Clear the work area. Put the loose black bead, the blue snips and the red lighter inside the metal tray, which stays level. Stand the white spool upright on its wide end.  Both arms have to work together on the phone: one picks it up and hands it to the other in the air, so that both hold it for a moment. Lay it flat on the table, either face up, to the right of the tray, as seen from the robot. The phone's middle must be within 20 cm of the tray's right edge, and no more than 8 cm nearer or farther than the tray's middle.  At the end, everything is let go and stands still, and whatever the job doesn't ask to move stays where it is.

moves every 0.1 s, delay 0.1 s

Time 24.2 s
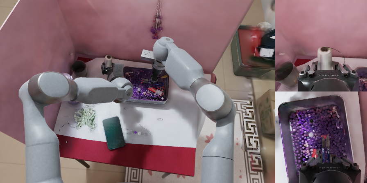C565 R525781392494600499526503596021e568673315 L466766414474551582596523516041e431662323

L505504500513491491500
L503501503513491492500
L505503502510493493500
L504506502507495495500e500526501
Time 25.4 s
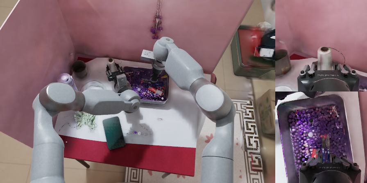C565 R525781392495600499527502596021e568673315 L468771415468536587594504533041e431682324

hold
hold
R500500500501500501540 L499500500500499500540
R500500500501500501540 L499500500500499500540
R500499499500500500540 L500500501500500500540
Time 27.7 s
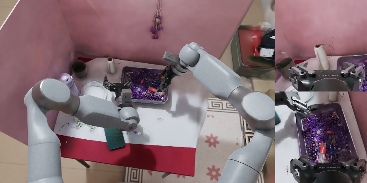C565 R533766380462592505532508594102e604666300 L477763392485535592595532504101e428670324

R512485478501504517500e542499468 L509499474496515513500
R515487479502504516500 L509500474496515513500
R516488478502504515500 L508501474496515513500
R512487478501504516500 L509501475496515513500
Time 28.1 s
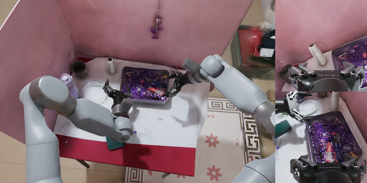C565 R538761373445583510535512593102e617668288 L480763384496537593587547485101e429664323

R511486480501504516500 L508502475496515513500
R511487483501504516500 L508503476496516512500
R510485484502504516500 L507504476496516512500
R509486487502504516500 L505504477496515513500
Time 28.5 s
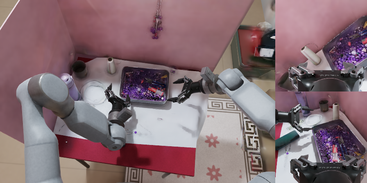C565 R542754366426565517536518591102e629673274 L483764374510543590569562463101e429656322

R507487489501504516500 L505504477496515512500e495488496
R506489491501504516500 L505504478496515512500e490489495
R506490491502504516500e510519479 L502506478495515512500
R507492491502504516500e509519480 L503504479495515512500
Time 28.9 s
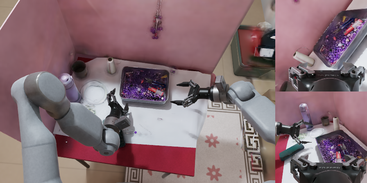C565 R545749362414546523536524590102e633679266 L486765366521551583547570446101e429650320

R507491491501504516500 L501504479496515512500
R507492492501504515500 L503504479496515511500e493485493
R508492492502504515500 L501506480495515512500e489486492
R508494491501504515500 L500505482495515511500
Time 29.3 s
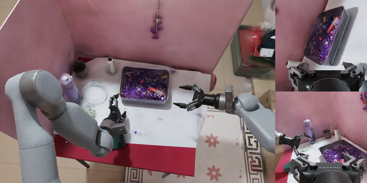C565 R546745359408527527535528589102e635684261 L488767359529559575524572435101e429643318

R508495492501504514500 L499503482495515511500
R507495493501504513500 L498504482495515512500
R506495494501503512500 L499503483495515512500e495482490
R506496494501503510500 L497503484495515512500e491484489
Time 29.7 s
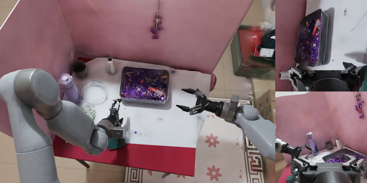C565 R549742355406508532533533588102e636688258 L488769351534569563495569427101e430635314

R505496495501503509500 L496502485495514511500
R503498497500501505500 L496502485495514511500
L495502485495515511500e500483489
R501498502e500504497 L495502486495515511500e495486489
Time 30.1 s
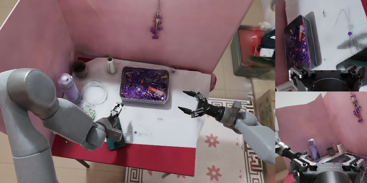C565 R550742354406500534532535588102e636690256 L488771345535579550468560427101e431627310

R500498501e501504496 L494502487495514511500
R501499501 L495502488495514511500
L494502488495514511500e502489492
L493502489495515511500e495494494
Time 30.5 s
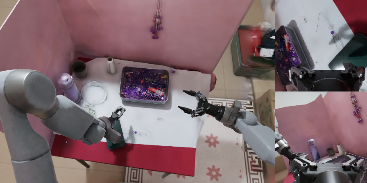C565 R550741354406500534532535588102e636691256 L486773338530588536444547432101e434621306

L495502489495514511500
L496502489495514511500
L496503488495515511500e500498499
L494504490495515511500e492503501
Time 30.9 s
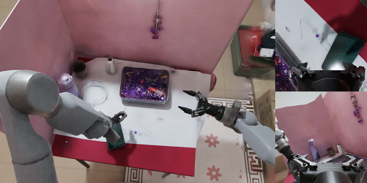C565 R550741354406500534532535588102e636691256 L483774332521595523423530444101e437619304

L495504489494514510500
L496504488495514511500
L496503490496513510500e500505504
L498502493497509506500e483511507
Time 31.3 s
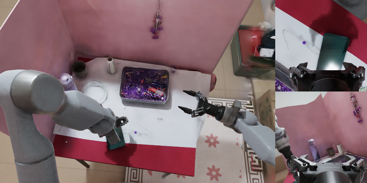C565 R550741354406500534532535588102e636691256 L481777327508599512409512461101e439619305

L498502495497505504500
L498502494497506505500
L498502495497507505500e493510506
L498502496498506504500e482513508
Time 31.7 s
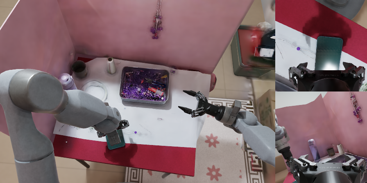C565 R550741354406500534532535588102e636691256 L480778324502600508405504469101e437622307

L499502496498505503500
L499502494498506504500
L498502496498505504500e494510506
L499501498499502502500e488510505
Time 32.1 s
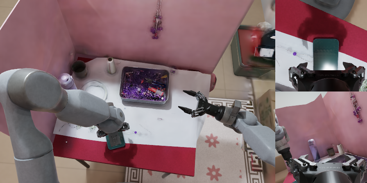C565 R550741354406500534532535588102e636691256 L479779322497600505403499476101e434625309

hold
hold
hold
hold
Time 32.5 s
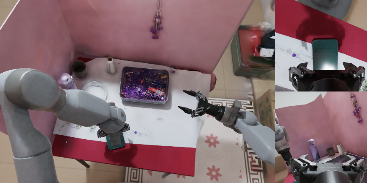C565 R550741354406500534532535588102e636691256 L480779322497600505403499475101e432627310

L499506495
L499511491
L499509490499499500500e490515508
L499509495e487518508
L501510498
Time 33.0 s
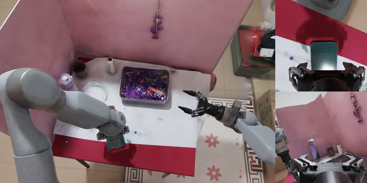C565 R550741354406500534532535588102e636691256 L479782320497600505403499474101e431631312

L501511499
L500509501
L500508501e492514506
L500507501e490516506
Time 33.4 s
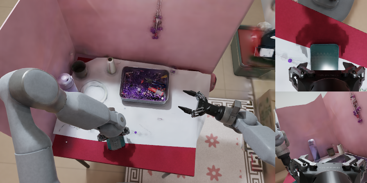C565 R550741354406500534532535588102e636691256 L479786320497600505403498474101e430635314

L501507500
L500506501
L500504500
hold
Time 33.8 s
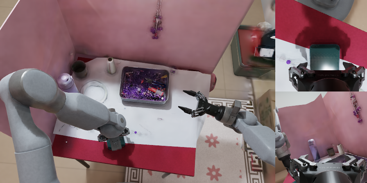C565 R550741354406500534532535588102e636691256 L479788320497600505403499474101e428639316

hold
hold
hold
L500500500500501500469
L500500500500501500469
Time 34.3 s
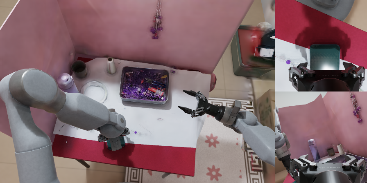C565 R550741354406500534532535588102e636691256 L479788320498600505403499474094e428639316

L500500500500500500477
L499499499500500501486
L499498499500500501486
L500498500500500500486
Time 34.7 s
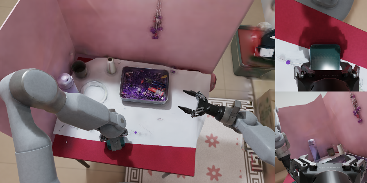C565 R550741354406500534532535588102e636691256 L479788320497600505403498474085e428639316

hold
hold
L505488502499499500490
L509477503497497500490
L523470511494493500490
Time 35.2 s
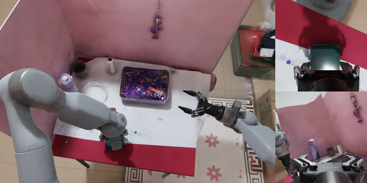C565 R550741354406500534532535588102e636691256 L481784319496600502404497473085e428638315

L532469515492490501490e500502501
L541467524491489499490e502510505
L544468523488487497490
L542470528489486496490
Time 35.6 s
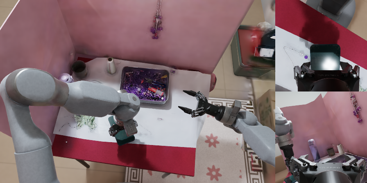C565 R550741354406500534532535588102e636691256 L494771323496599484410490458085e429639316

L542471529489487494490
L536473528489487492490e498524510
L534474529490487491490e496527510
L532476526489488490490
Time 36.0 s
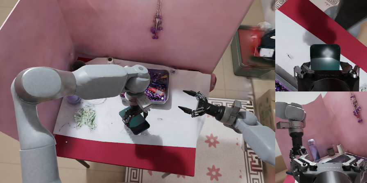C565 R550741354406500534532535588102e636691256 L509760332509594468417489445085e431645319

L531477526489489489490
L528479527490488489490
L526480526490488488490
L524481524490489488490
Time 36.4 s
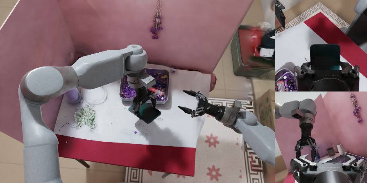C565 R550741354406500534532535588102e636691256 L521752341530585456426491434085e431654322

L522482523490489488490
L520483522490488489490
L519483521490488489490
L517483520489489489490
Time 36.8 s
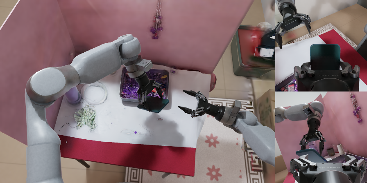C565 R550741354406500534532535588102e636691256 L530744349552568449437491423085e431664324

L516484519489489489490
L515486519489489489490
L514486516488489489490
L513487515488489490490
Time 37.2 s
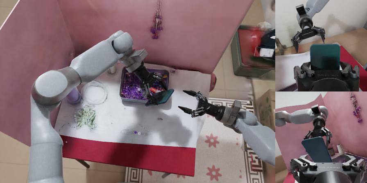C565 R550741354406500534532535588102e636691256 L536739355567552448446486417085e432672324

L512487514488489491490
L511487513487489491490
L509488512487489490490
L509490511488490491490
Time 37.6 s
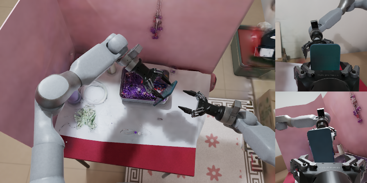C565 R550741354406500534532535588102e636691256 L541734360582531452458475413085e431681324

L509491510489491492490
L510492506492493494490
L507496503495496496490
L507496500496497497490
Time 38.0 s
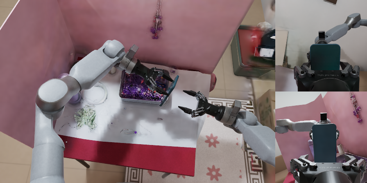C565 R550741354406500534532535588102e636691256 L544732362587521456463469412085e430686324

L505497500497498498490
L505498498
L505498498
L507498498
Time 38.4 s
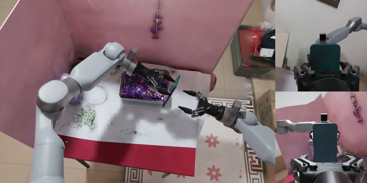C565 R550741354406500534532535588102e636691256 L546733362588519457465467412085e430687323

L505498497
L503498498
L501498499
L501497500
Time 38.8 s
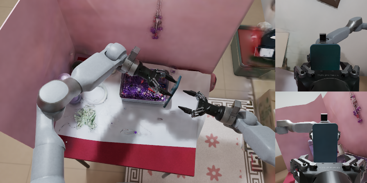C565 R550741354406500534532535588102e636691256 L547732361589518457464467412085e430687323

L501497500
L501497500
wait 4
R493496503501500500500
R487493506
R487492504502500501500
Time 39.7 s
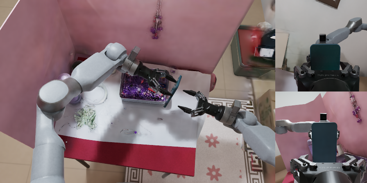C565 R548740356406500535533534588102e635692257 L547732361589518457464467412085e430687323

R487494504
R488498504
R487498503
R489498502
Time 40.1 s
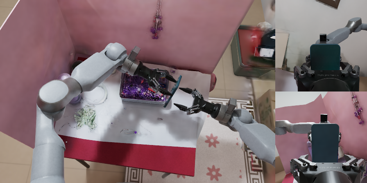C565 R544740357406500535533534588102e635692258 L547732361589518457464467412085e430687323

R491498502
R491497502
R491497502
R491498502
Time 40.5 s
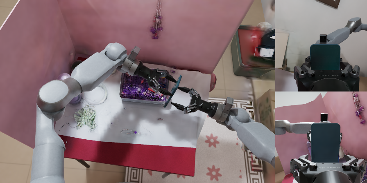C565 R541739358406500535533534588102e634692260 L547732361589518457464467412085e430687323

R494498501
R497498500
R498498500
R498498500
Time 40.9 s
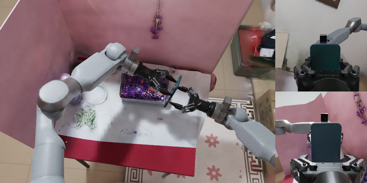C565 R540739359406499535533534588102e634692260 L547732361589518457464467412085e430687323

R499498500
hold
hold
R499500500500500500469
R499500500500500500469
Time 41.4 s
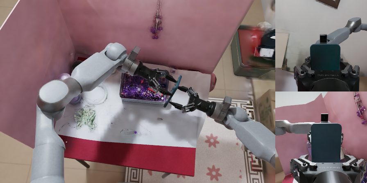C565 R540739359406499535533534588094e634692260 L547732361589518457464467412085e430687323

R499500500500499500477
R500500500500500500486
R500500500500500500486
R500500499500500500486
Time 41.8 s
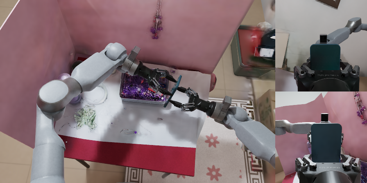C565 R540739359406499535533534588085e634692260 L547732361589518457464467412085e430687324

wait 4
L500500500500500500517
L500500500500500500517
L500501500500500500515
L500503500500500500505
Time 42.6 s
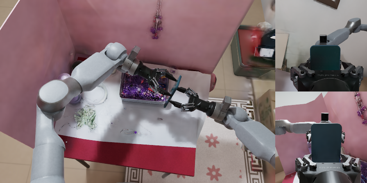C565 R540739359406500535532534588085e634692260 L547731361589518457464467413101e430687324

L500502500
L499502501
hold
R510502499499499497490 L496500502
R520505497499499495490 L492499503
